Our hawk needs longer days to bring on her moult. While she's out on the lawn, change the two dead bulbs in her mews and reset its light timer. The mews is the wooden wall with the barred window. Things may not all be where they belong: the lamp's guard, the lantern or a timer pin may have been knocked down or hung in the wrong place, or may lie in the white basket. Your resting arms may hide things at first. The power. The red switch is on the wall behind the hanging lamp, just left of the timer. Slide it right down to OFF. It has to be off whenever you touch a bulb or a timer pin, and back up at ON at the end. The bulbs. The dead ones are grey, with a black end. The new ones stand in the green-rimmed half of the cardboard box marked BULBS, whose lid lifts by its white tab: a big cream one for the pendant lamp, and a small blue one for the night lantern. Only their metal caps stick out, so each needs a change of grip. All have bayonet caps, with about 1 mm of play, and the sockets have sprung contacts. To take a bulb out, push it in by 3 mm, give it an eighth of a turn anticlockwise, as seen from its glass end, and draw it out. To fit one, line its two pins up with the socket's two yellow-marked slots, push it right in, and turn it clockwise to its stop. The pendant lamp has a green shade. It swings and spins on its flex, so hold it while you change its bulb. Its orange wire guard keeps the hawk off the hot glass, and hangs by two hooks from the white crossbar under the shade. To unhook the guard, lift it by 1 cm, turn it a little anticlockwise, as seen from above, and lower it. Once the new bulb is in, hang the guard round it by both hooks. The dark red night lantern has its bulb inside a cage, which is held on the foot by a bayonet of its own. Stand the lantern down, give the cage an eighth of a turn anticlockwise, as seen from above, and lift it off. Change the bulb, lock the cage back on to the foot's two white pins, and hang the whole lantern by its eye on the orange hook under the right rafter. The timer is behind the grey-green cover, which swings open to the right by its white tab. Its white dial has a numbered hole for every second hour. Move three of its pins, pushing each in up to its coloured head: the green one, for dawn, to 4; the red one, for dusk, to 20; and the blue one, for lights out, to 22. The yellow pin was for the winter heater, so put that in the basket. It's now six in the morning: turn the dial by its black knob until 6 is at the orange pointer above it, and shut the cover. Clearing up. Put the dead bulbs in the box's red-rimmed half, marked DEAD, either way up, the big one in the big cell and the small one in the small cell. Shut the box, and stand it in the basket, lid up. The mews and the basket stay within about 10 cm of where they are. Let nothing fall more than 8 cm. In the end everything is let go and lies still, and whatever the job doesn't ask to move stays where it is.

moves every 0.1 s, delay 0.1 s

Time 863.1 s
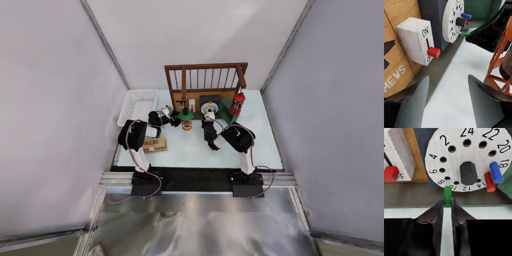C559 R519712400499501600600502501010 L478702396590499543543501410060

R500504500
R500504500
R500504500
R500504500
R500504500
R500503500
R500503500
R499498500498500500490
R498494499
R497488499497499500490
R496480499498499502490
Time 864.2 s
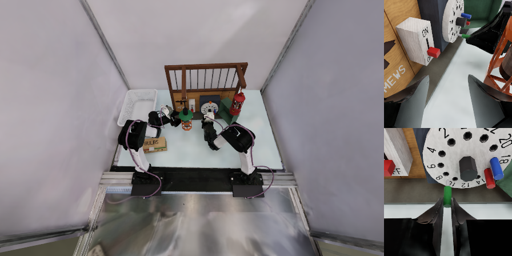C559 R520714400499505600600499501010 L478702396590499543543501410060

R494474500499498503490
R493474500499498504490
R492477501498498504490
R490478501498498504490
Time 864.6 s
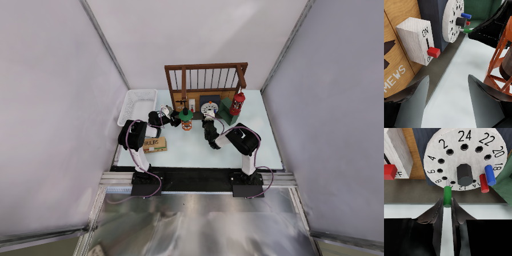C559 R520710399500507600600497501010 L478702396590499543543501410060

R489479505500498505490
R489480509501498506490
R489482512502498506490
R490483514502498506490
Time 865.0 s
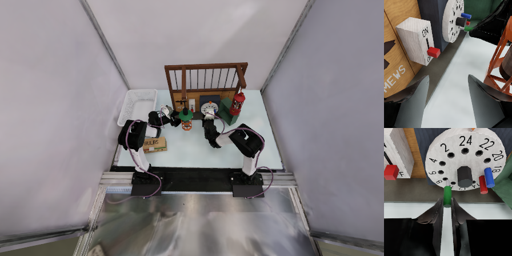C559 R520708399499511599600496502010 L478702396590499543543501410060

R490483512503498506490
R492484511503499506490
R495486509503499506490
R495487509503500506490
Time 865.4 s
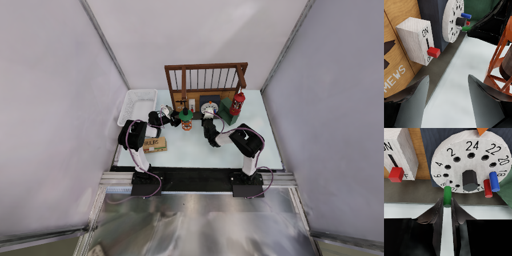C559 R518707400497511599600496503010 L478702396590499543543501410060

R495487509503500506490
R496486509503500506490
R497488508502500505490
R499492506501500503490
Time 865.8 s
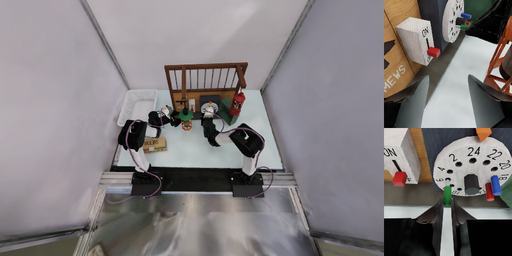C559 R517705401497509599600499504010 L478702396590499543543501410060

R499497502
hold
hold
hold
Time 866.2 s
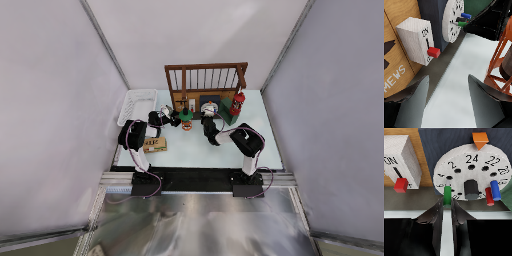C559 R517704402497509600600501503010 L478702396590499543543501410060

hold
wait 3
R500498501502500500490
R500498501503500500490
R501498502505500500490
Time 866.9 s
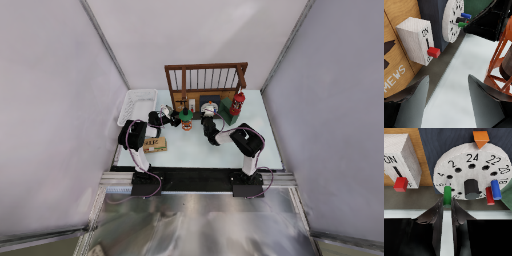C559 R517705402497509600600501503010 L478702396590499543543501410060

R501499503506501501490
R501502502504501500490
R502507501
R503509500
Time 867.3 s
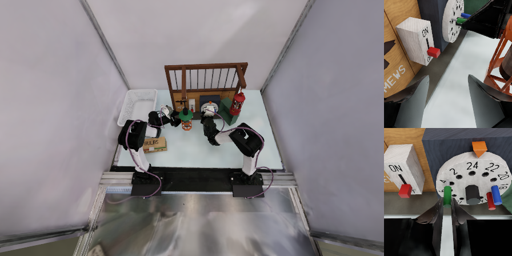C559 R517702403496504600600504503010 L478702396590499543543501410060

R503508500500501497490
R503508500500501497490
R503509500
R504508500
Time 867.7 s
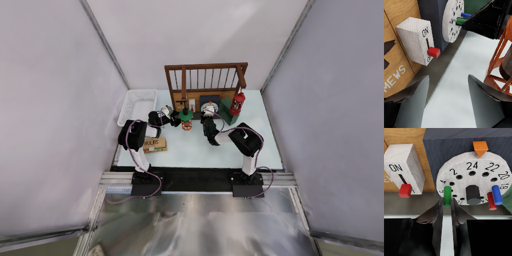C559 R516702403496504600600503504010 L478702396590499543543501410060

R504506500
R505504499
R505503499
R505503500
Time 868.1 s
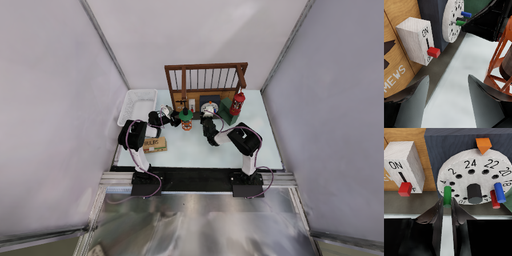C559 R516703403496503600600502504010 L478702396590499543543501410060

R505503499
R504503499
R503502499
hold
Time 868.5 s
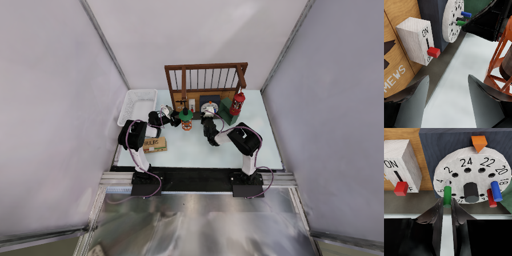C559 R518704403498504600600501502010 L478703396590499543543501410060

R498500499
R498500499
R498499499
R498499499
R498500499
R498500499
R498500499
R498500500
R498500500
R498502500
R499504500499497500490
R499503500
R499503500
hold
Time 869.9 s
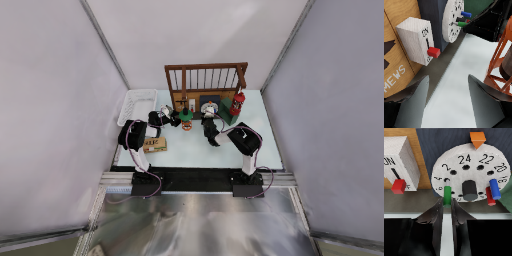C559 R518705403497505600600501503010 L478703396590499543543501410060

hold
hold
hold
hold
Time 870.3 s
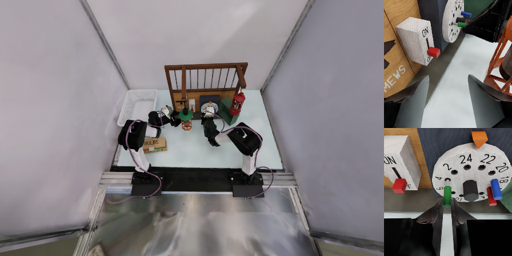C559 R518705403496505600600501504010 L478703396590499543543501410060

hold
hold
hold
R500500501501501500490
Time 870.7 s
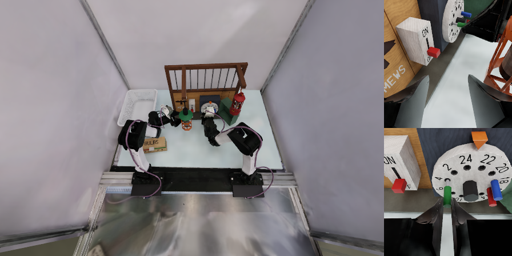C559 R518705403496505600600501504010 L478703396590499543543501410060

R499501503
R498501505502502500490
R498502506503503500490
R497501506503502501490
R497497506503502501490
R498493506504502501490
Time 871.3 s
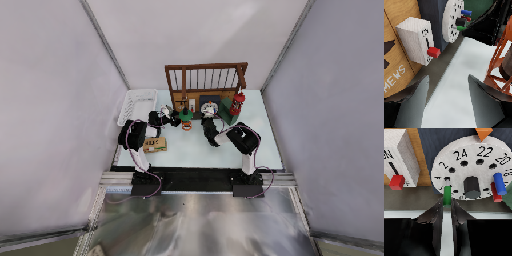C559 R518708403496506600600500504010 L478703396590499543543501410060

R498492506504502502490
R498492506504502502490
R498492506504502502490
R498492506504502501490
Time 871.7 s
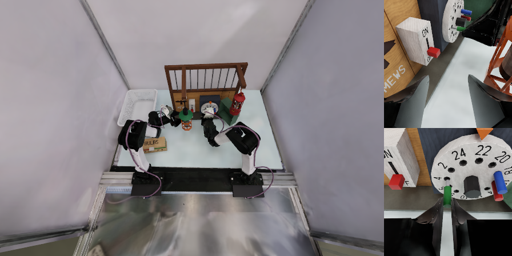C559 R518708403496506600600500504010 L478703396590499543543501410060

R498491506503502501490
R498491506503502501490
R498491506503502501490
R498491506503502501490
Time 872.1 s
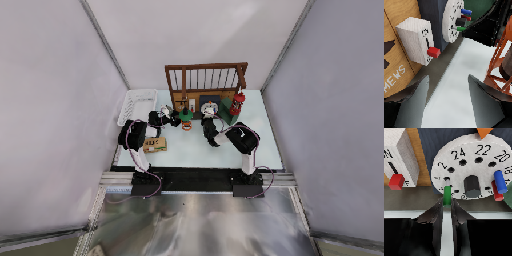C559 R518708403497505600600500503010 L478703396590499543543501410060

R498491505503501502490
R498491505503500502490
R498491505503500502490
R499493503502500502490
R499495501
R499496501501500501490
R499498499
R500500497500500500490
R500500496
R499500498500499501490
R498499500501498503490
R499499500501498503490
R498499500501498503490
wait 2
R499499502
R499500504
R498499506502499502490
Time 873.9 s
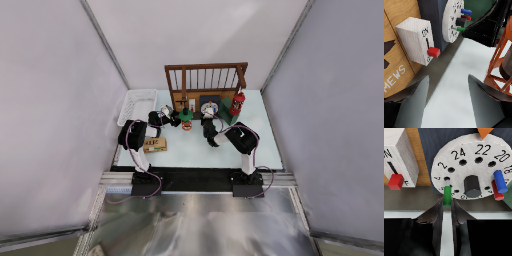C559 R517708403498505600600499502010 L478703396590499543543501410060

R498499507503499502490
R498497507503499503490
R497493507503499503490
R496490507504498504490
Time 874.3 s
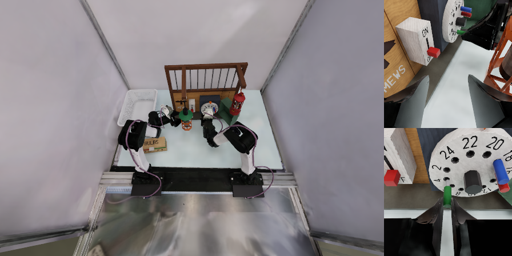C559 R518711403499506600600498502010 L478703396590499543543501410060

R496489507504498504490
R496489507504498504490
R496489507504498504490
R496489507504498504490
R496489507504498504490
R496489507504498504490
R496489507504498504490
R496489507504498504490
R496489507504498504490
R496489507504498504490
R497492504503498503490
R498494502502499502490
R498495501
R499497499501499501490
R499499497500500501490
R499500496500500500490
R498500498500498502490
R497500500501497504490
R497500500501497504490
R497499500501497504490
R498499500501497504490
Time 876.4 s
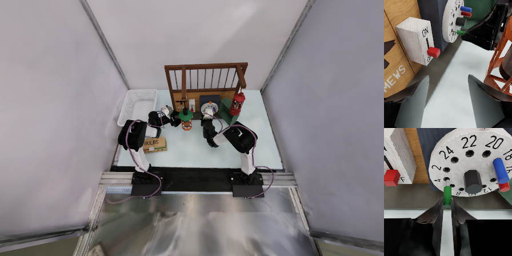C559 R518711403499506600600498501010 L478703396590499543543501410060

R498499500501497504490
R498499500501497504490
R498499500501497504490
R498499500501497503490
R498499500500497502490
R498499500
R498499500
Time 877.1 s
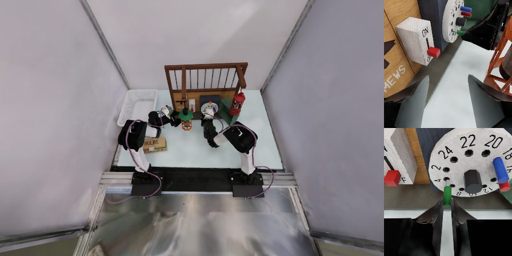C559 R518711403497505600600500503010 L478703396590499543543501410060

R498500500
R498500500
R498499500
R498500502501499500490
R497500504
R497500506502500500490
R497500507
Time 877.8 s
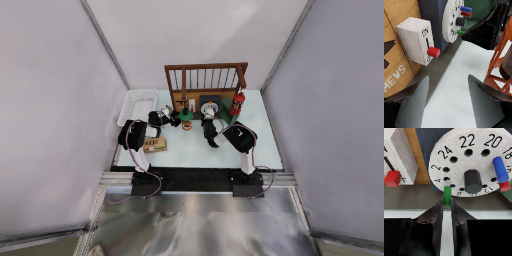C559 R518711403497504600600501503010 L478703396590499543543501410060

R497499507
R497498507
R496497507
R497497507
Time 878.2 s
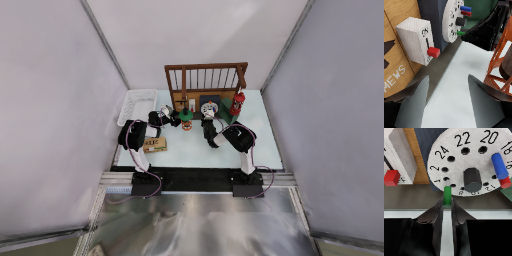C559 R518712403498504600600502502010 L478703396590499543543501410060

R496497507
R496497507
R496497507
R497497507
R496497507
R497497507
R497497507
R496497507
R496497507
R497497504
R497498502
R497499499500500500490
R497499497
R497499497
R498500497
R498500497
R498500497
R498500497
R498500497
R498500497
R498500497
R498500497
R499500498
hold
R499500499
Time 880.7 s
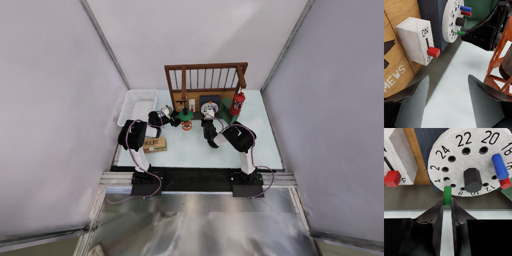C559 R518711403498503600600503502010 L478703396590499543543501410060

R498501499500499500490
R497501499
R498501499
R499502499
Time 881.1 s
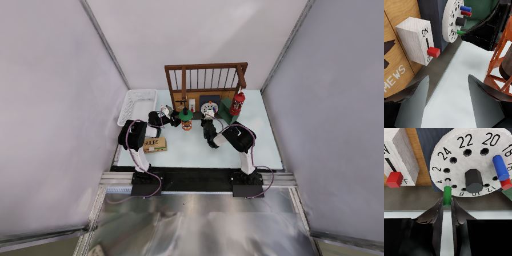C559 R517711403497502600600504503010 L478703396590499543543501410060

R500503499
R500503499
R500503499
R500503499
R500503499
R500503499
R501503500
R501503500
R501503500
R501503500
R501503499
R501502499
R501502499
R501502499
hold
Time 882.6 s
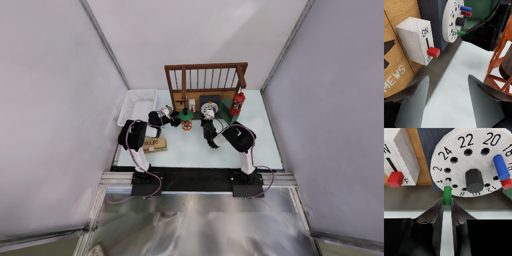C559 R517711403497502600600504503010 L478703396590499543543501410060

hold
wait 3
R499499502
R499498503499502500490
R499498505
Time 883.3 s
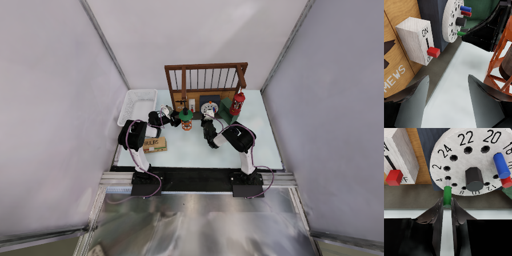C559 R517712403497503600600503503010 L478703396590499543543501410060

R498497507499503500490
R497494507
R497491507501503502490
R497490507502502503490
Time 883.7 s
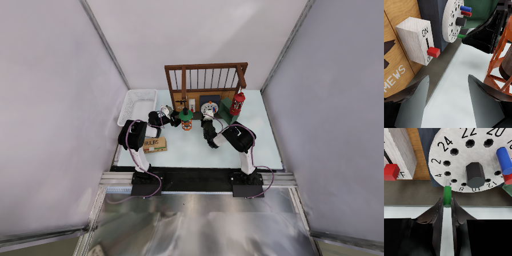C559 R518714403497506600600500503010 L478703396590499543543501410060

R497490506502502503490
R497489507503502503490
R498489506503502503490
R500493504502502502490
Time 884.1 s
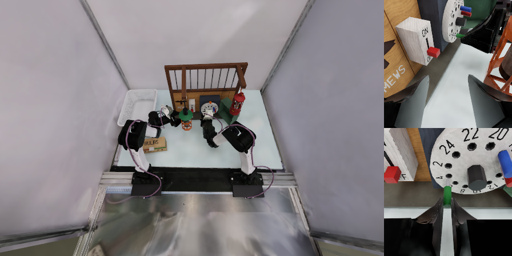C559 R517713403498506600600500502010 L478703396590499543543501410060

R499493504502501502490
R499493503502501502490
R498494503
R498495503
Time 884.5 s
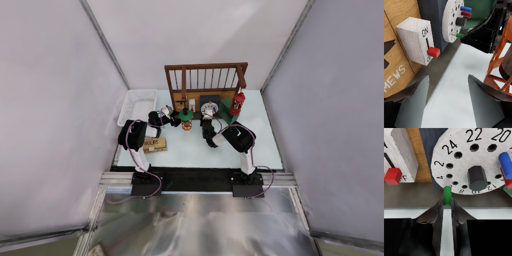C559 R517712403499506600600501501010 L478703396590499543543501410060

R499496502
R499496503
R499496502
R499496502
R499496502
R499496502
R499496502
R499496502
R499497502
R499496502
R501495500
R502494498500500500490
R502494497
R503494497
R503494497
R502494497
R502494497
R503494497
R503495497
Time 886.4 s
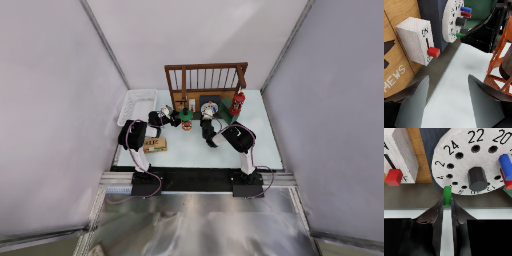C559 R516712403499506600600501501010 L478703396590499543543501410060

R502498497
R502503497
R502506497
R503507497
